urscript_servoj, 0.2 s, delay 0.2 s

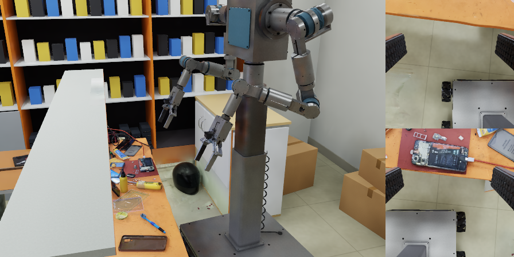R joints 92 -96 -96 -104 -8 79 4, 397 -228 209, 47 -1 -88, 0 -100 1, 93. L joints -69 -94 124 -125 27 83 -25, 394 303 208, 47 -1 -88, 1 -100 1, 92. Torso joints 302. Base. Camera 919 1545 863, -34 -87 -34, -93 37 0
servoj([1.6118, -1.6754, -1.6771, -1.8133, -0.1480, 1.3782, 0.0758]) # right
rq_move(2) # right
servoj([-1.1974, -1.6400, 2.1558, -2.1807, 0.4721, 1.4405, -0.4381]) # left
rq_move(4) # left
set_torso([0.302])
set_base([0.000, 0.000, 0.0000])

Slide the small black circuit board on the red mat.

set_base([0.019, 0.005, 0.0000])
